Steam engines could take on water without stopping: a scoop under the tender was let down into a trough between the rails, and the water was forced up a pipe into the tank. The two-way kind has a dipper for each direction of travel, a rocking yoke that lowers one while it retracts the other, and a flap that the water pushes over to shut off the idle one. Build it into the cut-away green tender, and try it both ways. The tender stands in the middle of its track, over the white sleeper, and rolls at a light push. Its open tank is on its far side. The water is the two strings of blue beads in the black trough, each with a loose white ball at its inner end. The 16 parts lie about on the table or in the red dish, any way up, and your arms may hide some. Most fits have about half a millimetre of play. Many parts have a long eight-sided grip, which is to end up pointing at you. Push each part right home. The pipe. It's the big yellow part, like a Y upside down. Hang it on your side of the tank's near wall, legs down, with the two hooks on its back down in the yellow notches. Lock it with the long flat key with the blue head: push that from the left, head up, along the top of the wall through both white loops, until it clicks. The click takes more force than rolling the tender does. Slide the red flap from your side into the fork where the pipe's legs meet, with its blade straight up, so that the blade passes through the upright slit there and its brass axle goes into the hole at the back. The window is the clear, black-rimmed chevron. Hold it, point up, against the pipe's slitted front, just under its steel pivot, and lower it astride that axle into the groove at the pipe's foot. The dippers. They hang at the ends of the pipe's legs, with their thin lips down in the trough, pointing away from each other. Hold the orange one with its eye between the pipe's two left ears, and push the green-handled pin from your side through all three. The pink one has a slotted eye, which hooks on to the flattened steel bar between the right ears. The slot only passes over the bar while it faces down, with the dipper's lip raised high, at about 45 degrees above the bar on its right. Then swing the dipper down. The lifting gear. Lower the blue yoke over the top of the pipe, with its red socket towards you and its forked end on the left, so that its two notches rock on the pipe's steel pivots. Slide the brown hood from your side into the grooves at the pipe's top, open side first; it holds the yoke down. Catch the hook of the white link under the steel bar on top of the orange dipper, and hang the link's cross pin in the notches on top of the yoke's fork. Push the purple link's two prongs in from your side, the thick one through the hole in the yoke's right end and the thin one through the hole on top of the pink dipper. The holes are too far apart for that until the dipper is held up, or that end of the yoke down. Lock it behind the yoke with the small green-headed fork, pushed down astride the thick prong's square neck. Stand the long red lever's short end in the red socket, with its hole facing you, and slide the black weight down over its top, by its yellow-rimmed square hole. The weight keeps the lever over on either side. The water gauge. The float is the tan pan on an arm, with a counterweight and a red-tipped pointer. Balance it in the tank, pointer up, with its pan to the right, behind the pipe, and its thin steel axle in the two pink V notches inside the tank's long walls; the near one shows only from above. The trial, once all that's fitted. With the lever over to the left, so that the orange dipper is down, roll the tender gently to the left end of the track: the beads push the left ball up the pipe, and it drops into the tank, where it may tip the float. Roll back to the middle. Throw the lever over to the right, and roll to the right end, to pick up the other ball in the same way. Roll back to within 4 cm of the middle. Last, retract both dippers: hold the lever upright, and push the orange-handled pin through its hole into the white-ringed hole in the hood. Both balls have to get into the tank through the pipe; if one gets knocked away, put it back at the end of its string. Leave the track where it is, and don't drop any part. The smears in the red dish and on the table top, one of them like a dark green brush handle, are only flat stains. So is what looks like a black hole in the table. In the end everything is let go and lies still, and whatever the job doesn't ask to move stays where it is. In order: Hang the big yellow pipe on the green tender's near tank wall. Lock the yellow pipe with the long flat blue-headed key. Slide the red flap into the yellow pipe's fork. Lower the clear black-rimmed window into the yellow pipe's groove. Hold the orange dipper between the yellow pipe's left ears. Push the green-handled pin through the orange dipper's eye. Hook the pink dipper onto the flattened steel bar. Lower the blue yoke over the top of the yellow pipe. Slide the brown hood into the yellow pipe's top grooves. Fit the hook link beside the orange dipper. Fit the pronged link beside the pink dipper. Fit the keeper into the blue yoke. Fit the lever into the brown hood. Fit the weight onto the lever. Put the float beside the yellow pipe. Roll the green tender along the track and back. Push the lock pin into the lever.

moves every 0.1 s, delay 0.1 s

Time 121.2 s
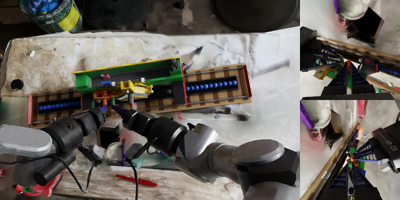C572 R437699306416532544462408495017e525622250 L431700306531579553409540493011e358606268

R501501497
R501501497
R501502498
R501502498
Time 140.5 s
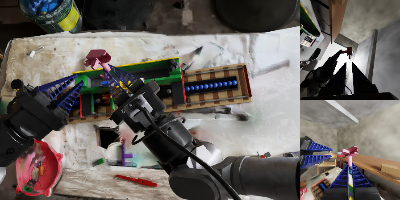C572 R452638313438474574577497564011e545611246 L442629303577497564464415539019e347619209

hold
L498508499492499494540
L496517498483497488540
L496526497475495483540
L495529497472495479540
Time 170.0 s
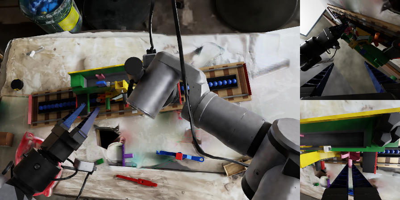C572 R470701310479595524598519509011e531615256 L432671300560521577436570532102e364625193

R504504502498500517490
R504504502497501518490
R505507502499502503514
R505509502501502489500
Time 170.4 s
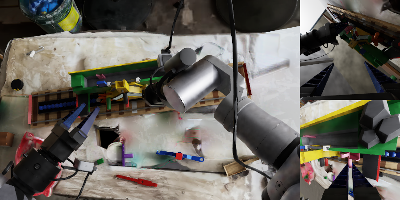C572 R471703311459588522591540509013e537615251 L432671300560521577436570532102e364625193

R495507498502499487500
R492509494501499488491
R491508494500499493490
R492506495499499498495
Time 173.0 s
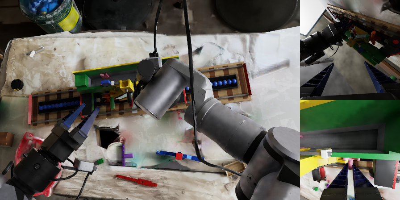C572 R468708311476594524597523509015e528618254 L432671300560521577436570532102e364625193

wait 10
R503488496
R507477493
R514472485501488497500
R520474475500477494500
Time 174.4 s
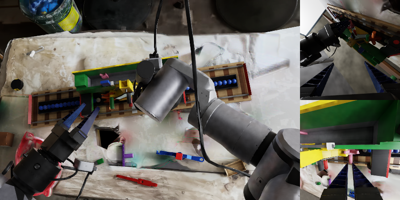C572 R469703307475594522597522512015e532616253 L432671300560521577436570532102e364625193

R522482470500472491517
R521487469501469490517
R521490467500467490509
R522490468500467490500
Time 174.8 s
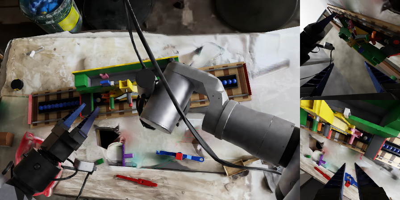C572 R477696293480597511585511552031e541610254 L432671300560521577436570532102e364625193

R521491469501468491500
R521491468500468491500e511491498
R521491470500470490500
R519492471500472491500
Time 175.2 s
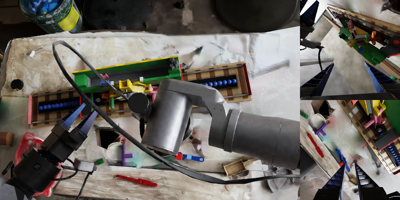C572 R485693279491600503551502586031e545605254 L432671300560521577436570532102e364625193

R517500476500475493500
R514507481501480494500
R510513490501489496500
R504516496500496499500
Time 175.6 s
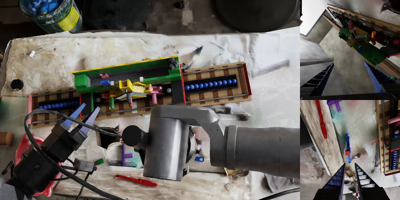C572 R491694269500600501521499598031e547604254 L432671300560521577436570532102e364625193

R503511501
R503503501
R501500502
R501500502
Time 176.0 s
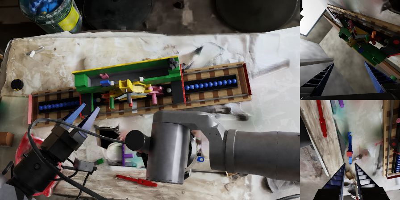C572 R491698268500600501518499598031e546605253 L432671300560521577436570532102e364625193

R501500502
R502500502
R502500502
R502500502
R502500502
R502500502
R502499502
R501499502
R501500501
hold
R501510502
R501520502
R501523500499501499500
R502523500
R501520501
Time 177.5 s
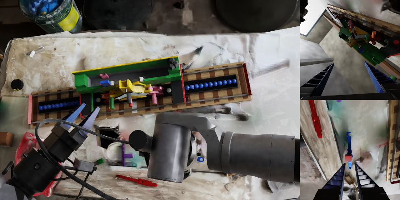C572 R491705269500600500519500598031e544608252 L432671300560521577436570532102e364625193

R502516500
R501510500
R501506500
R500503501500500500469
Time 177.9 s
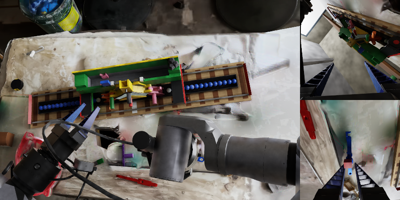C572 R492711268501600500519500598031e542610251 L432671300560521577436570532102e364625193

R500501501500500501469
R500500500500500500483
R501500500500500500491
R501500501500500500491
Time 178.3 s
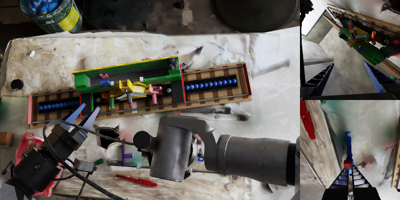C572 R491711268500600500519500598010e543610251 L432671300560521577436570532102e364625193

R501500501500500500491
R500488501
R500477501
R499471504
R499472504
R499483504
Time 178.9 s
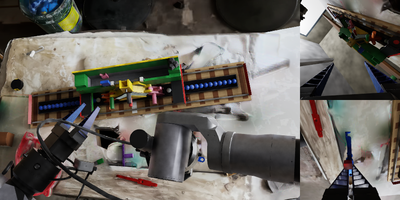C572 R492703268501600499519501598010e545607252 L432671300560521577436570532102e364625193

R499494504
R500498502
R500498502
R500498502
R500499503
R500499503
R500499502
R500499502
R500499502
R500499502
R500499502
R500499502
hold
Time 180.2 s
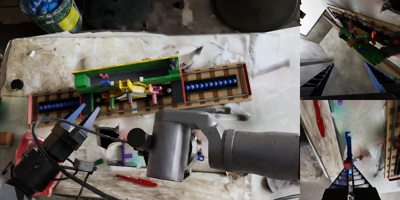C572 R491700268500600500519500598010e546606253 L432671300560521577436570532102e364625193

hold
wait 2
R493491512504496504491
R486481523507493508491
R479473534511489511491
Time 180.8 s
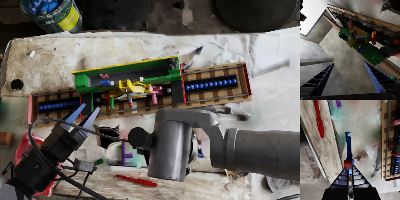C572 R490698272497600503515497599010e547604253 L432671300560521577436570532102e364625193

R476469539513486512491
R476466540515485512491
R477465540516484512491
R477463537516483511491 L505498502506506507460
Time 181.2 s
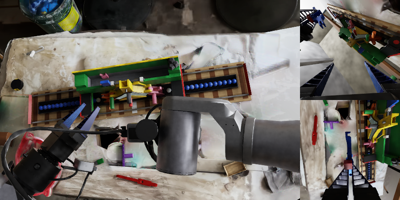C572 R481684288478595521497478597010e552596253 L432671300560521577436570532102e364625194

R478461537517483510491 L510496504513512514460
R475459533518483510491 L511496506518518519463
R475458531519483509491 L513497506520520522482
R472457526519482508491 L511497507521521523493
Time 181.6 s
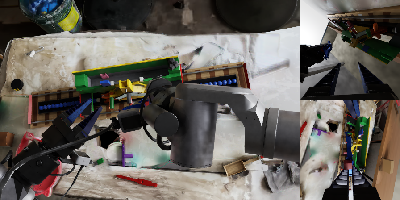C572 R471667304457583537478451584010e557588252 L437669301570519568432546557055e359625202

R472456524520482507491e504494498 L510497505521523522500
R471455519521482506491e504496497 L506500504521524521500
R473457514521482505491 L504502504520524521500e484492539
R476462508520483504491 L498505504519525521500e485488541
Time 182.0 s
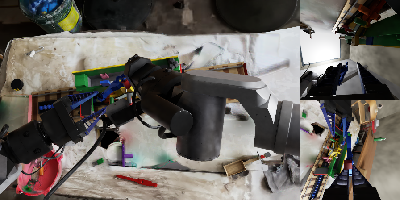C572 R459649313440565545463426557010e559584251 L441669302584524549449503586051e350622219

R480465507519485504491 L492504506518526520500
R484475502515488503491 L486505507516527521500
R488484502513490502491 L482504507515528522500
R494494500506495501491 L476499510514528522500
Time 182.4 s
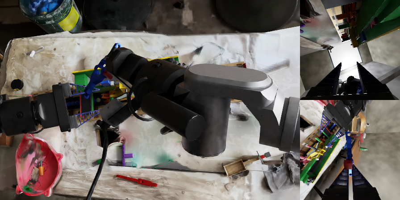C572 R451635315427550547457414526010e559583251 L438670303589540522491469595051e345615238

L473495512512528522500
L473485516513529522500
L475476518513529520500
L483464519515530517500e512470540
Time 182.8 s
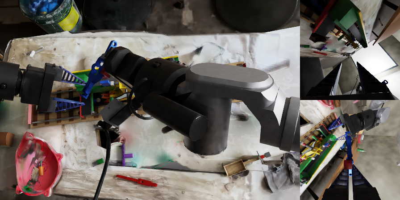C572 R450634316426549547456413523010e560583251 L429667307576565495542457580051e344601258

L489457517516530515500e516471537
L504449515517531510500
L512448510518532507500
L519451504518533503500
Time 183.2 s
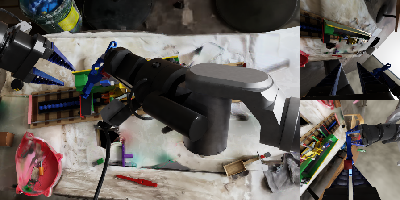C572 R450634315426549546457413523010e560583251 L426649313557580482579453540051e351589273

L523453500518533501500
L525457496518532500500
L526460493517531499500
L526471491515527499500
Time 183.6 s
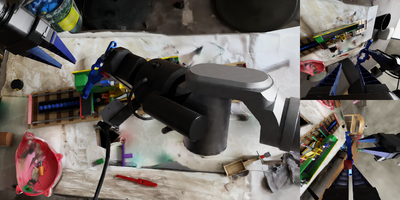C572 R450634315426549546457413523010e559583251 L435631312547586479585450485051e360580282

L525479491513524498500
Re500495502 L519496491507515499500
Re500495502 L515509493503507500500
R501499502 L508510496501503500500
